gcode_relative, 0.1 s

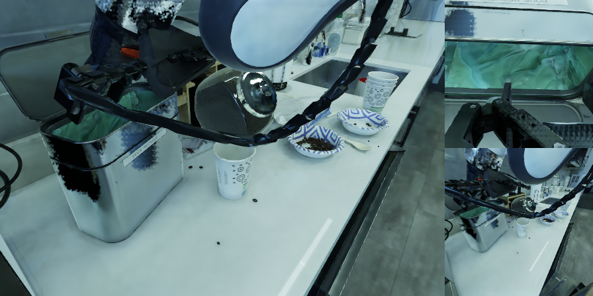R 516 566 233, 45 38 -81, -65 76 0, 78. Camera 86 569 408, 74 -39 -54, -46 -89 1

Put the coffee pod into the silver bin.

G91 G1 X-0.1 Y-3.1 Z13.3 A0.0 B0.0 C0.0 S87.7
